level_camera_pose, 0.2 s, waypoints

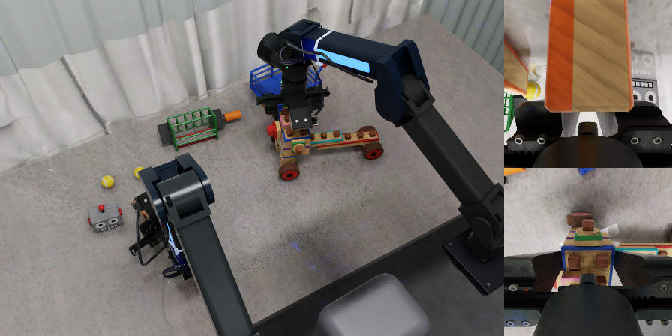R 90 911 816, 0 100 0, 99 0 15, 63. L -238 998 589, -55 51 66, -77 0 -64, 15. Camera 1037, 0 81 59, 100 1 0
R522728454500600500599500515063 L441749397445551566423500436015

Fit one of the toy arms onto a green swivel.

R522728454500600500599500515022 L441741400448553567420497440000
